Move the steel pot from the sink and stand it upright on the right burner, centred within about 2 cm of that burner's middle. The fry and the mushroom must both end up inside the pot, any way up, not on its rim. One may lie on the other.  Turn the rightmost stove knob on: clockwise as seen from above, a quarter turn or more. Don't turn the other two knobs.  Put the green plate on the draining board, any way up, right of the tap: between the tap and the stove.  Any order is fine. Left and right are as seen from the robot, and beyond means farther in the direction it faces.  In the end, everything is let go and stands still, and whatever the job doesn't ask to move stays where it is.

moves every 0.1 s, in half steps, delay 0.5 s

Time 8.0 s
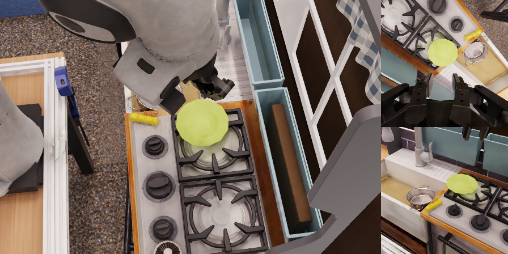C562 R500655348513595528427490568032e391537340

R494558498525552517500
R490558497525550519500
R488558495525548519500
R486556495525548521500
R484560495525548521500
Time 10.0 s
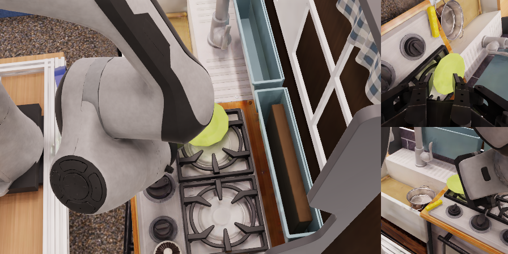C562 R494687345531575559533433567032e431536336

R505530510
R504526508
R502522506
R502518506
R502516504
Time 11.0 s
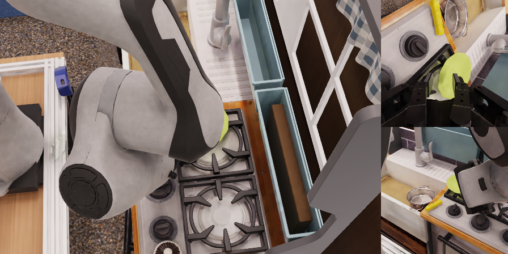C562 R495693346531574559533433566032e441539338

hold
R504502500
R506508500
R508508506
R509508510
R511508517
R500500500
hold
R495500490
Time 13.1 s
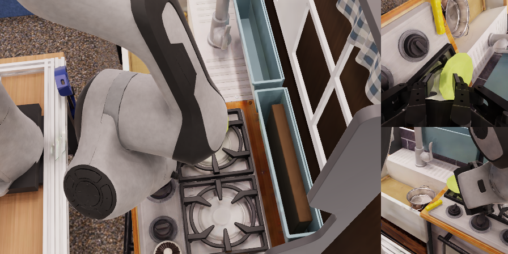C562 R496694347531574559533433566032e443540339

R502498504
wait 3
R504500506
R506500508
R509500510
R509500512
R508500508
R504500504
hold
hold
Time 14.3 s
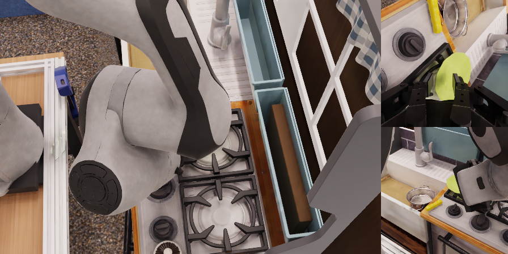C562 R497694348531574560533433566032e444540340

R500500500500500500500
hold
hold
hold
hold
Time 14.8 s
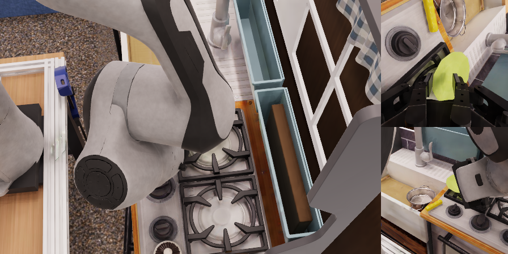C562 R498693350531574560532433567032e444540340

R498500496
R498500494
R498498494
R498498494
R498498494500502500468
R498498494500502500468
R498498494500502500469
R498498496500502500482
R498496496500500500491
R498496496500500500491
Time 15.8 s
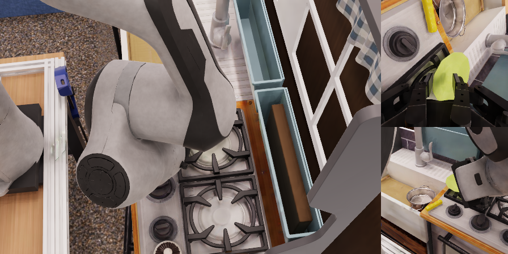C562 R499694350531574560532433567024e444540340

R498480496502502500491
R498466496
R496426500506502498491
R492388504508502494491
R488400505508502494492
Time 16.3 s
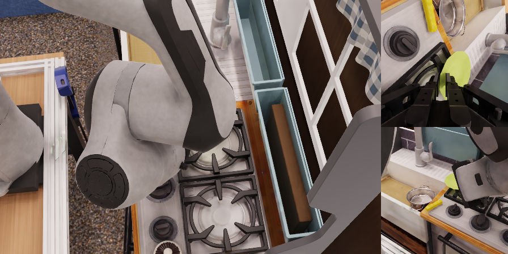C562 R499693350531574560533433566009e442539340

R484424505504502492494
R480454509502498492495
R477478511502496496495
R479490511
R484492509
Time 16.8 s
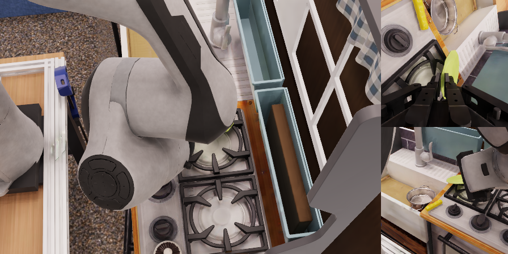C562 R501685349531572562535431563005e436537338

R488490507
R494488506
R498488504
R500492502
R500496500
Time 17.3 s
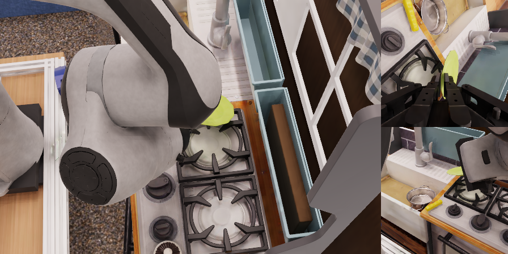C562 R499680349533571562534429562005e426535336

hold
R500504498
R500504498
R500504498
R500504498
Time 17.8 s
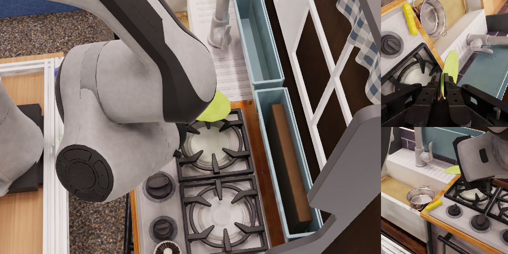C562 R498679350533570563532429562005e423535336

R500504498
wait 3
R504506530
R507508558498502502495
R510510589
R506510582
R508518586498500500495
R514526585
R518534587498504500495
R524554575
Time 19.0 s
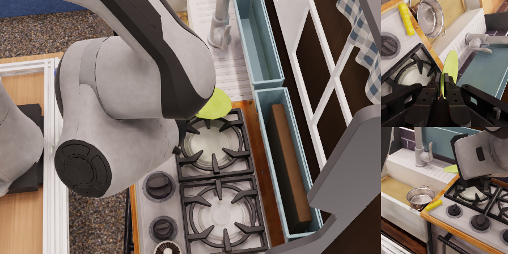C562 R499679355534570563534429561005e423534337

R533566560494500500495
R540572542
R539566528
R535560524
R533550526
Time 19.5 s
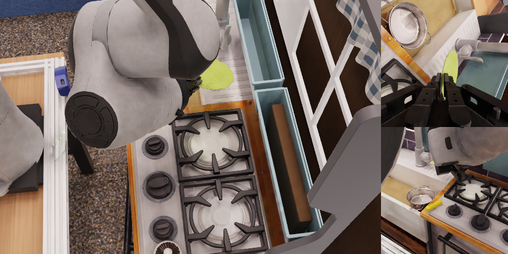C562 R499680370535569563536428559005e427535341

R531544526
R527538527500500496495
R525534527
R523530525
R523530525500498494495
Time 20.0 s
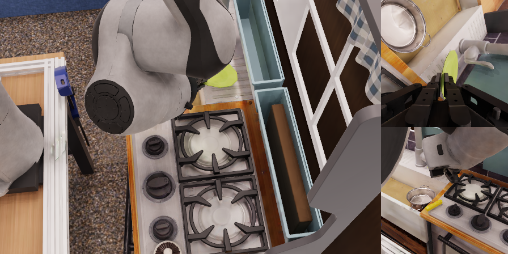C562 R503689374535571561537430561005e439538347

R523530523500498494495
R521528523498498494495
R519524521
R517520521498498494495
R515516519
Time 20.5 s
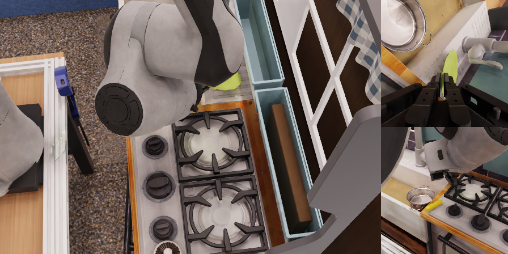C562 R505693376535571561538430560005e445540350

R515514519
R511514515
R507512510
R506508504
R502504500
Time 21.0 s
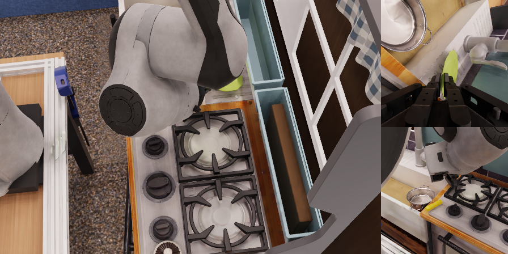C562 R506694377536571560538430561005e448542351

hold
R496500496
R496500496
R496500496
R496500496
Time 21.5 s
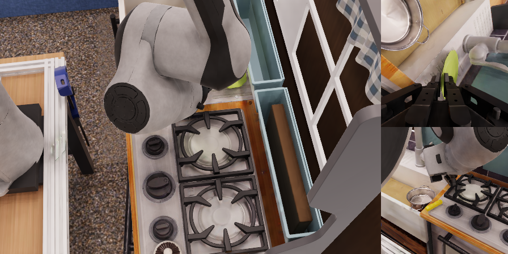C562 R508696379536570561535429561005e450543353

R496500496
R496500496
R496500496
R496500496
R496500496500500502514
R496500496500500502513
R496506496494500506513
R498510500490500507505
R502512506486500509500
R507514514483500511500
R498484506486496507507
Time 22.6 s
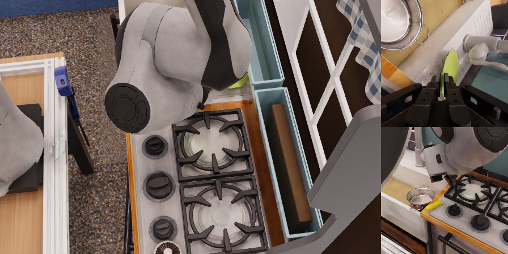C562 R508696379536571560536429561013e450543353

R486454493490494503507
R484450493484482499507
R486446497480472493500
R484452509476464491500
R481460519476460491500
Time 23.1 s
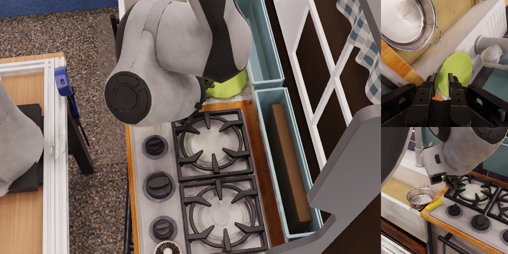C562 R505699377532579553538438569018e449543354

R479468523474456491500
R477474521474452491500
R479476517474450491500
R479478515476450491500
R481478515476450493500
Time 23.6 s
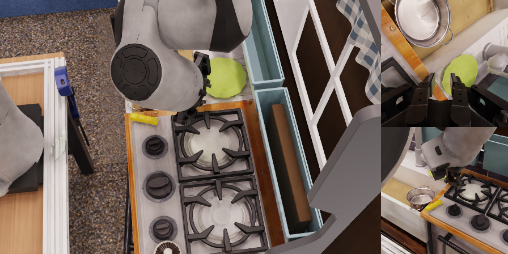C562 R503696374525586544526450583025e445541354

R481480515476450493500
R483480515478452495500
R483482515478454497500
R483484515480454499500
R483486513480454499500
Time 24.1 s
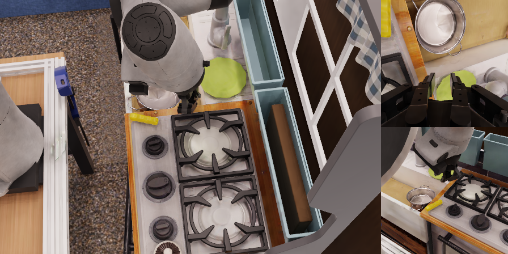C562 R499696376515593533494468594025e442540357

R483488511482454501500
R484492509482454501500
R486494507482454503500
R488496505482454503500
R488500503482456505500
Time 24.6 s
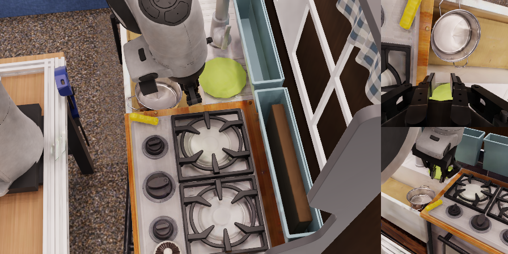C562 R496697377507597522463482591025e441540359

R486504503484456507500
R486510503483456511500
R486514501483456513500
R492512502488470509500
R498514502489470511500
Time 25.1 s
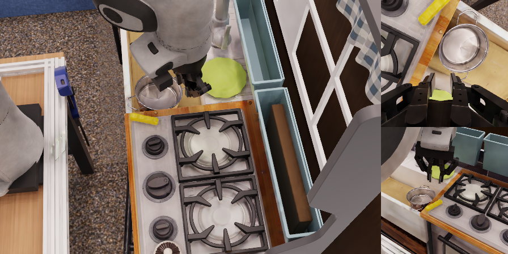C562 R495698377499600510436492577025e441540360

R502514504487466513500
R506512502489472511500
R508512502489468511500
R508516500487462513500
R506512498489468511500
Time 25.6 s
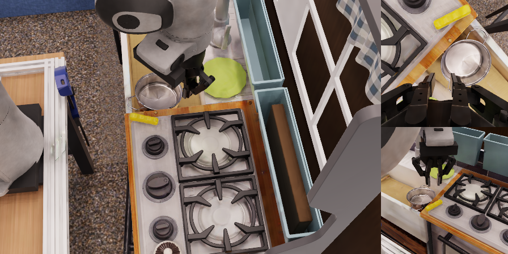C562 R492700377494600502420494560025e441541361

R510508499492478508500
R510502499494488506500
R508498498496492504500
R508496498498494504500
R508494498
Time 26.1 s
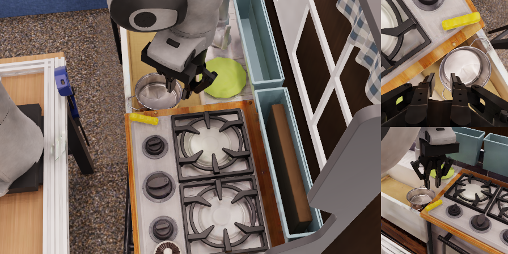C562 R491702377487599494410491544025e443542363

R508496498
R506496500
hold
hold
hold
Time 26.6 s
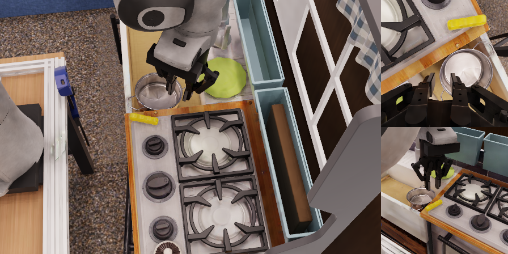C562 R492703377486599492409490539025e445543365

hold
hold
hold
R492520500500502506500
R486540499499504514500
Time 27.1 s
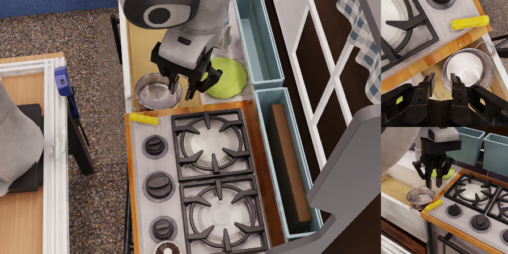C562 R493702377485598491408489538025e445544365

R486552499499504512500
R492556502501504510500
R498548504502504504500
R502536506
R506520508
R505510510506502498500
R507504510506502498500
R508502508506504496500
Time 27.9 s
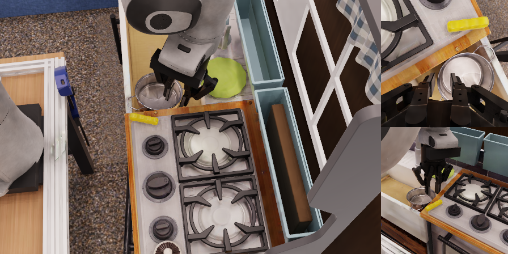C562 R489710376478597489409484539025e449547369

R508502508506504496500
R506502508506504498500
R504502506506502498500
R502502502
R502500502502500498475
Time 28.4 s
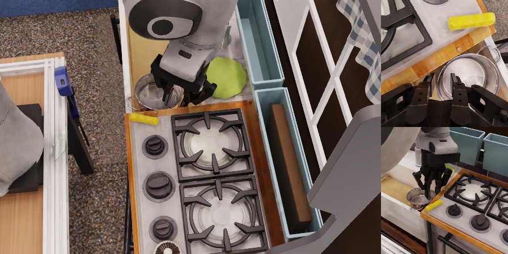C562 R490711376478597489409484539025e452549370

R500500500500500500475
R498498500500500500475
R498498500500500500489
R496498500498500500493
R496496500498500500493
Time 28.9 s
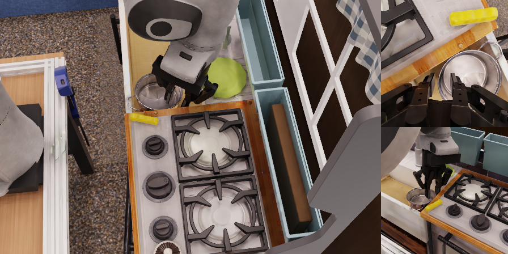C562 R490712377479597492410484540025e453549370

R500476502498500500493
R502456502
R498410500
R494366500
R490376499
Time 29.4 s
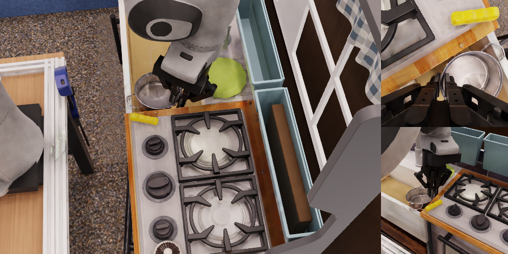C562 R491711377479597492410484540007e451548368

R484404501
R476442497
R472474491
R475490489
R478492491
R484490495
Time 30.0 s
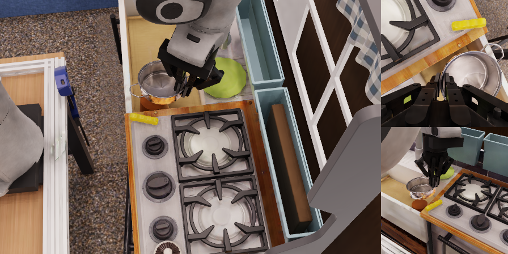C562 R494697378480598492409484539007e444543363

R490488497
R496488500
R500490500
R500494500
hold
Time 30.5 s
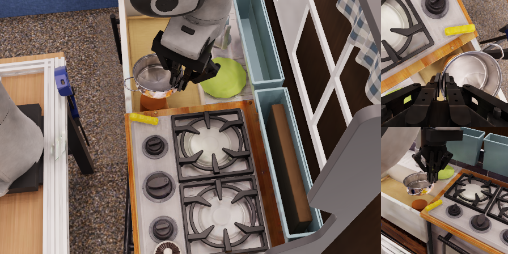C562 R491696377479597491409484539007e440540359

hold
hold
hold
hold
R502504500
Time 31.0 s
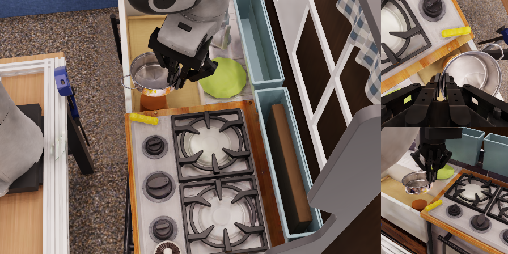C562 R490694377479597491410484540007e438539358

R502504500
R502504500
R502504500
R502504500
R513468485502516496493
R521432471503532490493
R527428443507542488493
R526430423511546489493
R514448423513540489493
R506468414510536491493
R504482416508536492493
R510492416508536490493
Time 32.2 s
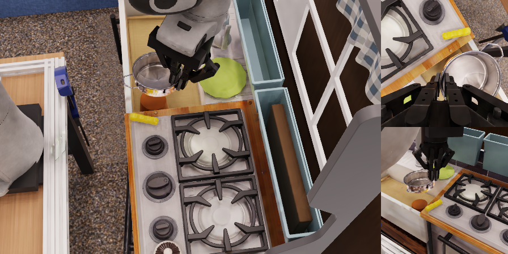C562 R493690374481598492414488550007e436538354

R516496413508536490493
R519496411509538488493
R518496413511538489493
R520496413511538489493
R520496415512538491493
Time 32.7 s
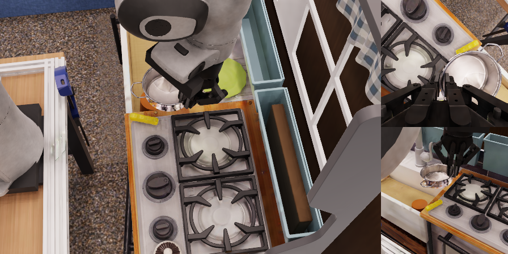C562 R496684357485599501428488569007e429535343

R520496417512534491493
R522498419508540492493
R526498419504544492493
R530498419502550494493
R532502418500554496493
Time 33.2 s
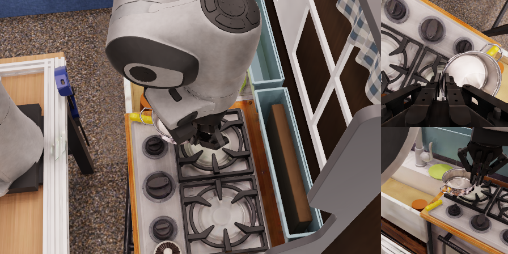C562 R499684340490599507447489584007e429535339

R534504416498558498493
R534508414496558498493
R535512412496558500493
R532516414496556500493
R528514431496542500493
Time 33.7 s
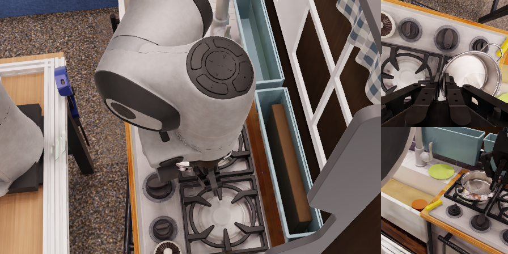C562 R501683326496599513473486595007e429535336

R525522439496534500493
R525526449498528500493
R525528451498526500493
R522524459496516500493
R520524465496506500493
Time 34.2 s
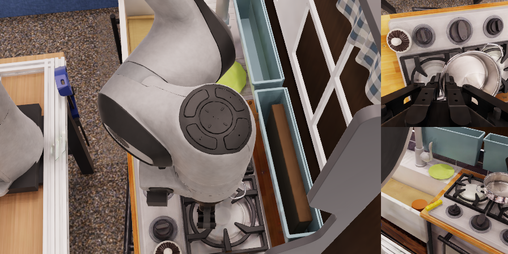C562 R505684312501599514506486599007e433536337

R519524473
R519524475
R519526475
R517524475
R517524477
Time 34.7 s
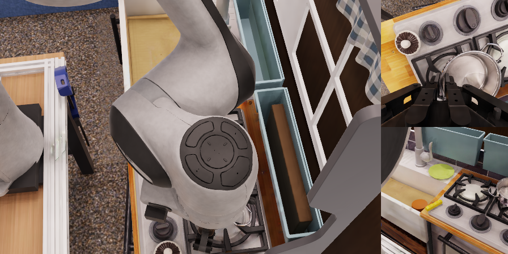C562 R506687307502599514522486597007e440538338

R517524477
R517520481
R517516483
R517512485
R517508485
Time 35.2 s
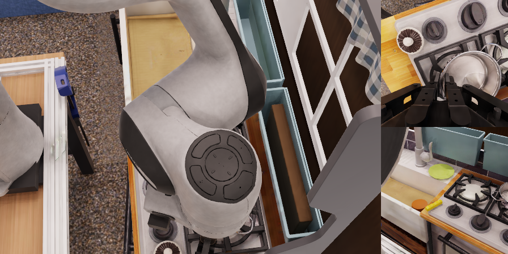C562 R507690305501599514522486597007e445540340

R517508485
R513508487
R508506490
R504504494
hold
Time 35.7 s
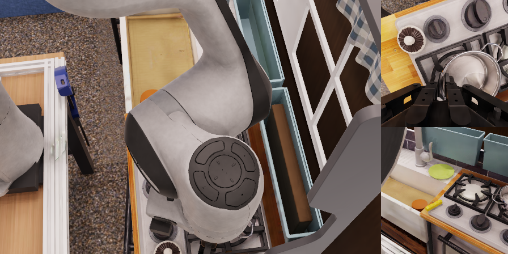C562 R508692304502599513522487597007e448541340

hold
hold
hold
hold
hold
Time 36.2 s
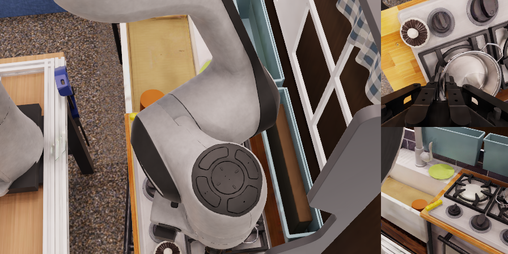C562 R509693302503599512521487597007e450542340

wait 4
R498500502500500500518
R498498502500500500518
R498500502500500500518
R498500502500500500510
R498486502
R498470502
R489442517498500504506
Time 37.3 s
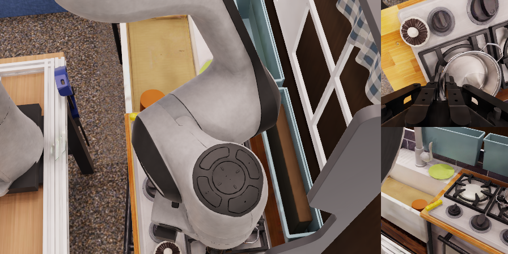C562 R509693302503599512521487597020e450542341

R482414533498500506506
R468422570502500506506
R455444600506500504500
R442470611508500504500
R434486611504500508500
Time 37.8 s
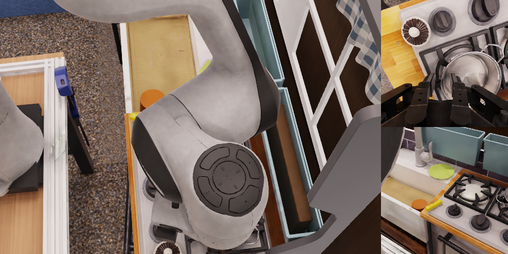C562 R509690300500600509520491598028e445541339

R435494605502500508500
R441496601500500508500
R445494599500500508500
R445494599500500508500
R445492595498500508500
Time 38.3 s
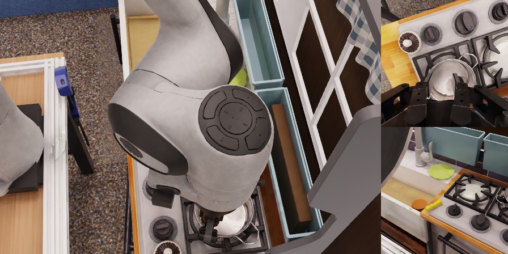C562 R504683312497600509519492598031e433536336

R443492595498498508500
R443492595498498508500
R443492593498498508500
R441492593498498508500
R441494589497498510500
